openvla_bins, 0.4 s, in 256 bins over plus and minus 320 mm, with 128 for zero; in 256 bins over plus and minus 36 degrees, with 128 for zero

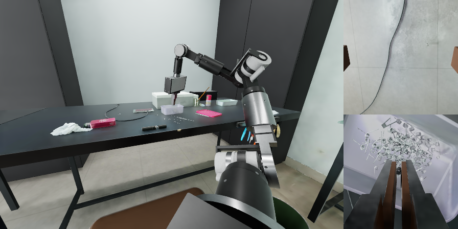R 10 -71 734, -11 86 50, 64 -32 70, 3. L -612 337 -105, -25 88 40, 94 13 31, 74. Base. Head -56 17. Camera 208, 0 -96 -29

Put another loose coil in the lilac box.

128 132 129 128 128 128 2 128 128 128 128 128 128 255 128 128 128 128 128
